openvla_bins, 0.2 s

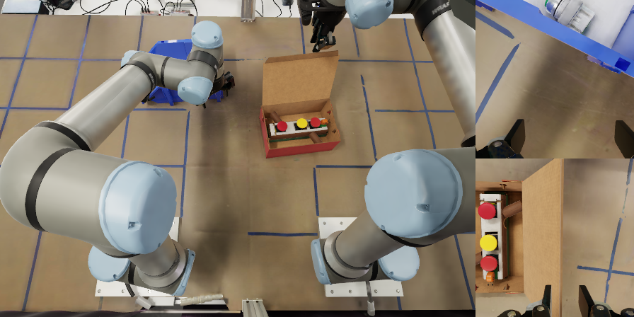R 233 -342 793, -2 27 96, -14 -95 26, 29. L -81 -204 936, -2 32 95, 85 -50 18, 87. Camera 959, 1 -31 -95

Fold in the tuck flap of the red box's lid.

130 130 135 128 128 128 85 128 128 128 128 128 128 254
